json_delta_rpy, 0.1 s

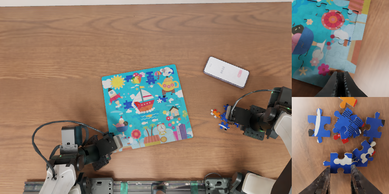R 221 -305 34, 20 13 -97, 94 -31 15, 24. L 138 157 20, 28 -60 -75, -90 -43 1, 0. Camera 27 30 890, 33 1 -95, 0 -100 -2

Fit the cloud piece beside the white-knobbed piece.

{"right": {"position": {"x": -0.4, "y": -0.2, "z": 0.2}, "grip": 0.22}}
